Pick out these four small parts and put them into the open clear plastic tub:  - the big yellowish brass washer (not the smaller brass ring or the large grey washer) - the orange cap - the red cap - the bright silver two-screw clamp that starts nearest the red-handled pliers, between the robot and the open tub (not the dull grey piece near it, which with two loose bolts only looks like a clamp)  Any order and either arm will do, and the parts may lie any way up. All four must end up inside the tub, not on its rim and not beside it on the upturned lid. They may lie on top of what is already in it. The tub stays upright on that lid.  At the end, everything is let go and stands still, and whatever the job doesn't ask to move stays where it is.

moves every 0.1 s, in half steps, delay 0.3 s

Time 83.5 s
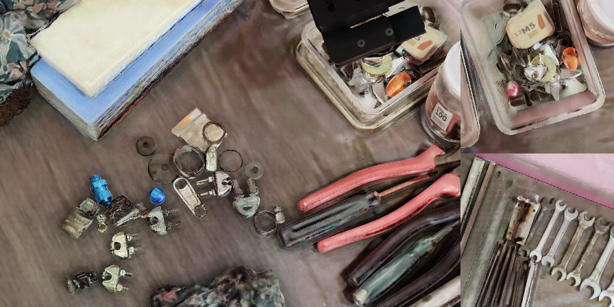C568 R572627274529589535578500437098 L531664354530593520530511405098

hold
hold
hold
hold
hold
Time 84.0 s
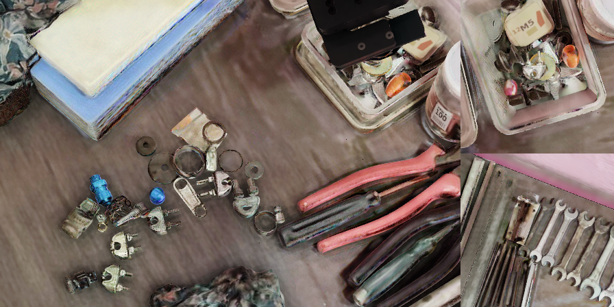C568 R572627274529589535578500437098 L531665354529594520530511405098

hold
hold
hold
hold
hold
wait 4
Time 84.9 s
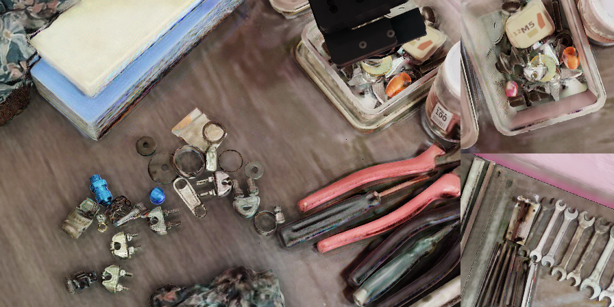C568 R572627274529589535578500437098 L531665355529594520530511405098

hold
hold
hold
hold
hold
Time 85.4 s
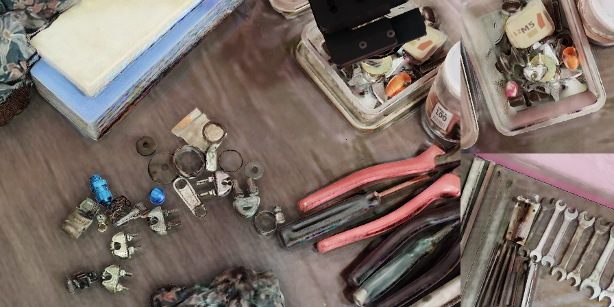C568 R572627274529589535578500437098 L531665355529594520530511405098

done
